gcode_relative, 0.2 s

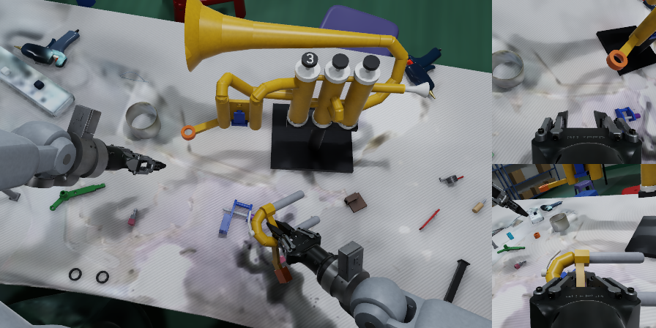R 378 59 123, 52 72 -46, 66 -68 -31, 14. L 446 343 177, 41 -37 -83, -26 -93 28, 44. Camera 95 58 1046, 41 9 -91, 21 -98 0

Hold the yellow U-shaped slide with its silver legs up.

T1 G91 G1 X-2.4 Y21.5 Z7.2 A3.3 B-2.2 C1.6 S0.0
T2 G91 G1 X-18.4 Y-12.9 Z9.8 A-3.2 B-2.3 C2.5 S43.5
